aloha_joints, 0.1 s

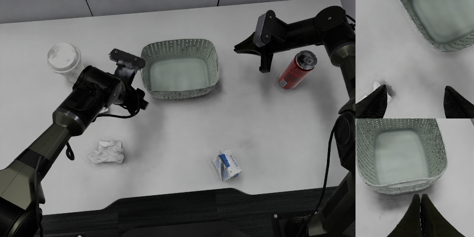R joints -7 121 -95 52 70 -108, 461 -195 155, 19 73 -65, 98 -19 7, 0. L joints -30 105 -81 6 52 3, 374 103 136, 28 -8 -96, -54 -84 -8, 56. Camera 99 -2 859, 26 -2 -96, -9 -100 0
[-0.524, 1.837, -1.409, 0.103, 0.913, 0.049, 0.57, -0.119, 2.113, -1.657, 0.904, 1.219, -1.891, 0.00]

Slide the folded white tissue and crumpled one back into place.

[-0.491, 1.786, -1.316, 0.023, 0.901, 0.343, 0.64, -0.119, 2.113, -1.657, 0.904, 1.219, -1.891, 0.00]
